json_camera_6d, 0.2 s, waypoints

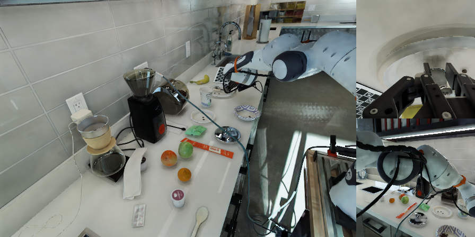R 356 -201 1300, -18 43 89, -87 36 -35, 27. Camera 593, -7 -84 -54
{"arm": {"position": [0.356, -0.201, 1.300], "rotation": [0.465, 0.830, -0.308, -0.867, 0.358, -0.346], "gripper": 0.027}}

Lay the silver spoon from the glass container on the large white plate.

{"arm": {"position": [0.353, -0.204, 1.311], "rotation": [0.455, 0.845, -0.281, -0.872, 0.359, -0.333], "gripper": 0.000}}
